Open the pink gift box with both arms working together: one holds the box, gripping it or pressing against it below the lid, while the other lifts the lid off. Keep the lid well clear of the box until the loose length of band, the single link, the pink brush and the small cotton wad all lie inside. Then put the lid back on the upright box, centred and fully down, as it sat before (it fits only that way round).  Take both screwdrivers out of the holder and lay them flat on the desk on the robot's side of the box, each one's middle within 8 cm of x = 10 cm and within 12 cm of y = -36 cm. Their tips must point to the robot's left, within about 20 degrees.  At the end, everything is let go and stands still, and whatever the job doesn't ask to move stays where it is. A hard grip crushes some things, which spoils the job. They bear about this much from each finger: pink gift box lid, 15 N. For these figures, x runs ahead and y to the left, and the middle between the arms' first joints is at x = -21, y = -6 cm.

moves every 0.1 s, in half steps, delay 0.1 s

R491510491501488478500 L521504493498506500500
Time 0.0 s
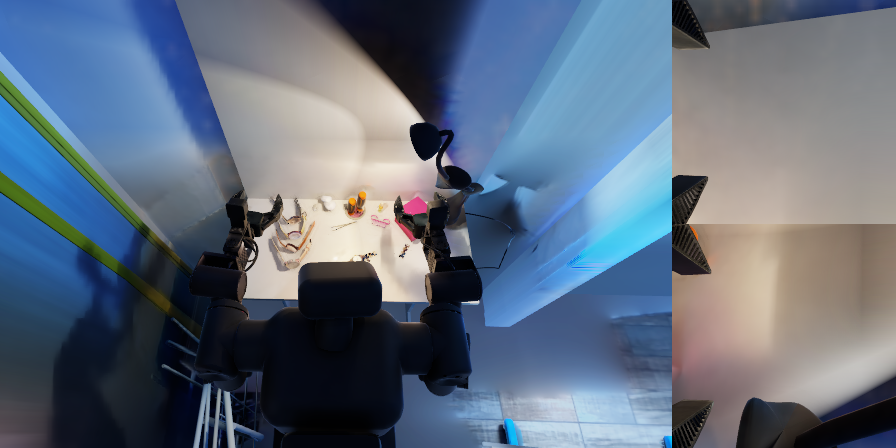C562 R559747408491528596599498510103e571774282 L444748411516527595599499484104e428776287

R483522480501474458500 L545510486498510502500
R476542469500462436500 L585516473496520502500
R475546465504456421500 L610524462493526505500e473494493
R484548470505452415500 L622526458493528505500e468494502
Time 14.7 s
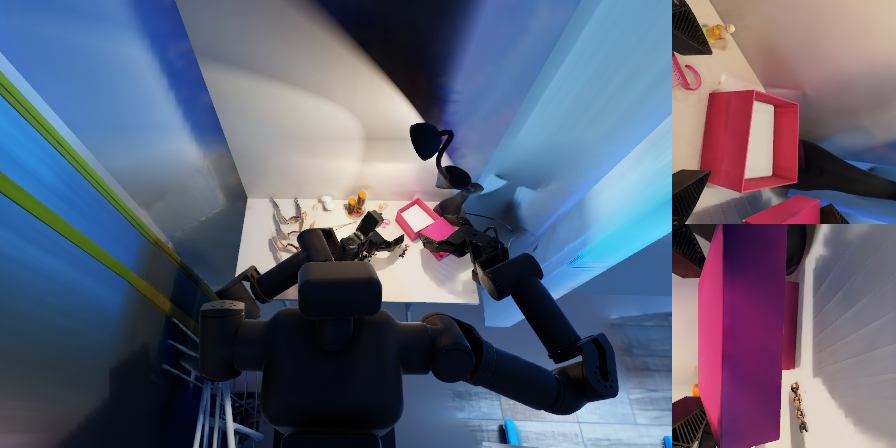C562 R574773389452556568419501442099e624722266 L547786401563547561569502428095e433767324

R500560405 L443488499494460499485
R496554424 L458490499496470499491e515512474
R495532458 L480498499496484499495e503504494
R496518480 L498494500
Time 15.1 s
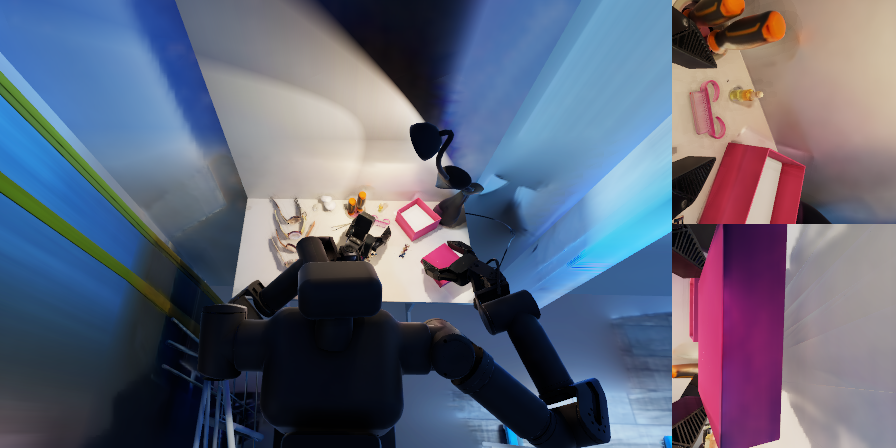C562 R574783373453555568418500443099e616725248 L534785401544550574586501449078e436771316

R500504496
R500504496
R500502496
hold
hold
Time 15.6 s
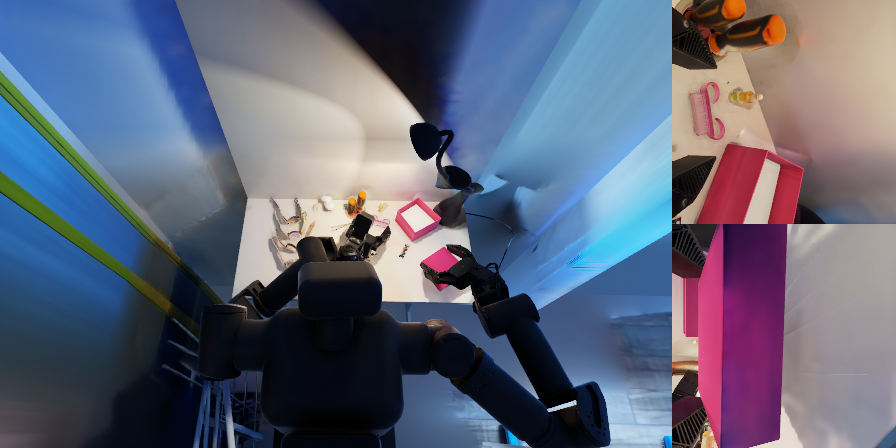C562 R574784371452556568418500443099e615725247 L534784401544550575586500449077e437772316

hold
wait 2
R500518500 L507514509500488500487
R500536500 L514530518500476500487
R500540500 L521542509498480500484
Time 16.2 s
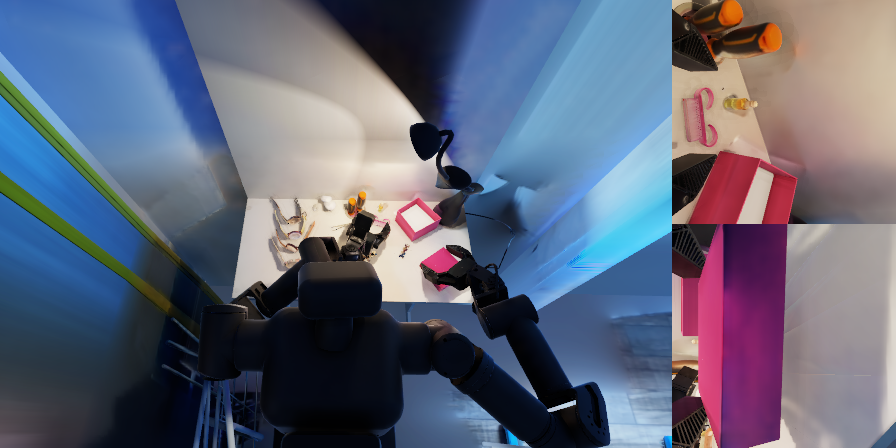C562 R574787371452556568418500443099e615725247 L534786405536549579591500458068e439772316

R500532500 L519538506496486500490e523496509
R500524500 L511532509498492502494e503490524
R500522500 L508522513
R500512502500500500514 L501514508500500502482
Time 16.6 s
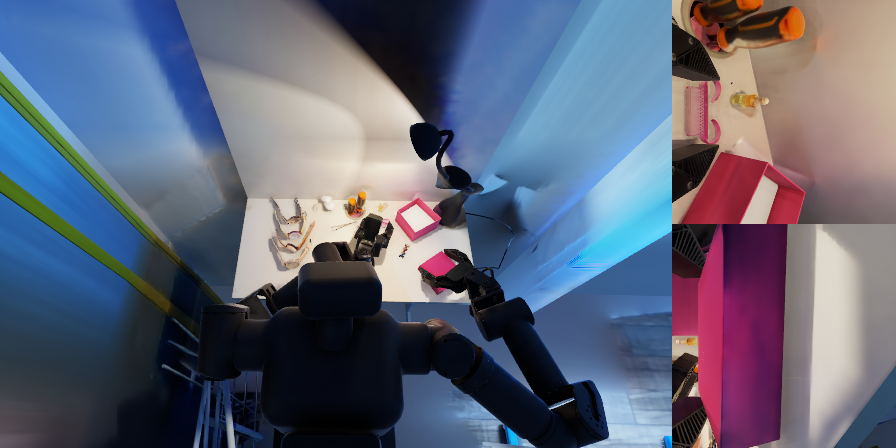C562 R574793371452556568418500443099e615726248 L537791406531550581593499464058e444772316

R502504502500500498505 L500508502500500502482
L500504500500500502487
L500504500500500502494
L502504498500502502494
